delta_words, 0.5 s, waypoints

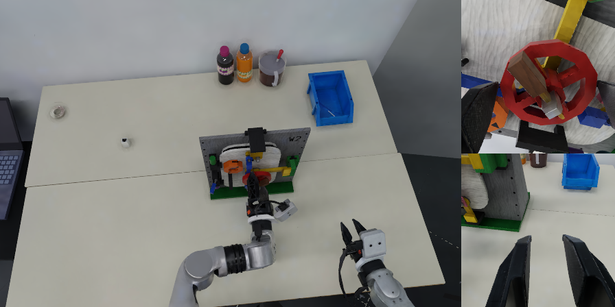R 268 837 214, -23 33 92, 97 0 24, 25. L 51 839 330, -6 -1 100, 32 95 3, 82. Camera 1017, -2 90 44, 100 2 0

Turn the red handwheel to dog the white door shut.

R right 0 L left 35 down 13 near 17 tipaway 0 open 1
